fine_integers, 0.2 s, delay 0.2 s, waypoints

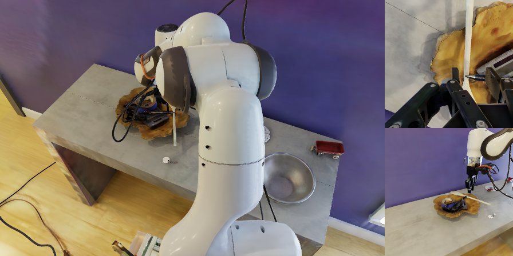R 543 356 115, -3 -2 -100, -42 91 0, 40. Camera -188 -1 988, 59 22 -78, 35 -94 -1
54312,35587,11528,6627,-30361,184,3993

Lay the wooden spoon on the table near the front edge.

53843,35412,7028,6657,-30372,146,4012
